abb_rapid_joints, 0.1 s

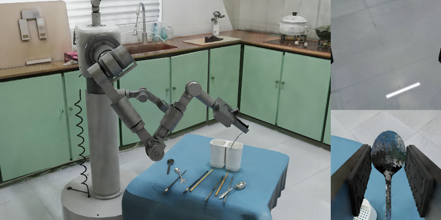R joints 123 -77 -88 -109 -4 92 18, 586 -469 246, 74 -29 -61, -39 -92 -5, 28. L joints -81 -88 105 -100 18 45 -20, 565 427 -18, 75 2 -66, -1 -100 -4, 94. Torso joints 66. Base. Camera -250 -1910 930, 28 90 -34, 95 -30 0
T_ROB_R: MoveAbsJ [122.8,-77.0,-87.9,-109.4,-3.5,92.2,18.5], vmax, fine, tool0;
T_ROB_R: g_MoveTo 27.7;
T_ROB_L: MoveAbsJ [-81.3,-88.3,104.6,-99.9,17.8,44.9,-20.4], vmax, fine, tool0;
T_ROB_L: g_MoveTo 93.8;
Set_torso [66.4];
Set_base [0.0,0.0,0.0];

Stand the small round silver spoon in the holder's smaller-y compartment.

T_ROB_R: MoveAbsJ [120.4,-79.8,-93.0,-112.1,-10.6,85.4,23.1], vmax, fine, tool0;
T_ROB_R: g_MoveTo 0.0;
Set_base [-0.1,0.0,0.0];
